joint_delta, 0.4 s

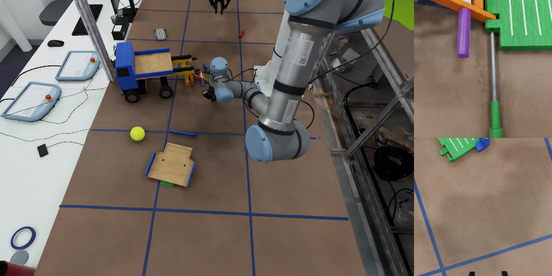R joints 44 -81 134 -109 121 -16, 357 -343 242, 0 0 -100, 95 -32 0, 32. L joints -27 -111 -97 -122 -109 0, 376 162 16, 6 -26 -96, -97 -23 0, 13. Camera 379 1118 998, 2 -57 -82, -100 -3 0

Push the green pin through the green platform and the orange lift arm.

L500479511514498501488
